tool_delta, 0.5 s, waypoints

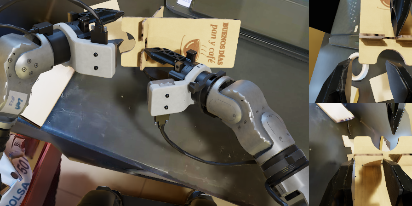R -8 766 185, -75 46 47, 5 -67 74, 32. L -58 724 228, 73 54 42, -4 64 -77, 40. Camera 881, 0 99 15, 100 0 0

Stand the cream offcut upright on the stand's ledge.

R501495492524495476468 L474518459511514456509
